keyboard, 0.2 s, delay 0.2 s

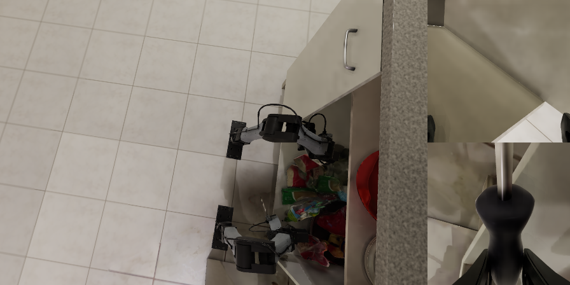R 317 1137 -288, 8 95 -31, 96 1 28, 27. L 444 1023 246, 5 71 71, 16 69 -70, 98. Camera 1169, 0 98 18, 100 0 0

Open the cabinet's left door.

R> a2 r16 w2 x15 L> d1
